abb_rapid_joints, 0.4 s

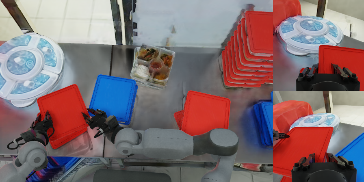R joints 9 66 -66 109 95 -9 38, 465 231 201, 50 72 -48, 74 -64 -19, 31. L joints -78 19 125 -132 -103 10 -59, 438 420 207, 75 28 -60, 46 -87 17, 36. Camera 117 -35 1261, 41 3 -91, 7 -100 0
T_ROB_R: MoveAbsJ [8.8,66.2,-65.9,109.1,94.7,-9.4,37.7], vmax, fine, tool0;
T_ROB_R: g_MoveTo 31.3;
T_ROB_L: MoveAbsJ [-78.3,19.0,124.9,-132.1,-103.2,10.3,-59.3], vmax, fine, tool0;
T_ROB_L: g_MoveTo 35.9;

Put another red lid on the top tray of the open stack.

T_ROB_R: MoveAbsJ [13.9,60.2,-59.7,114.5,104.2,-13.2,44.2], vmax, fine, tool0;
T_ROB_R: g_MoveTo 30.1;
T_ROB_L: MoveAbsJ [-88.2,-10.4,132.7,-130.4,-123.4,-3.9,-56.0], vmax, fine, tool0;
T_ROB_L: g_MoveTo 34.4;
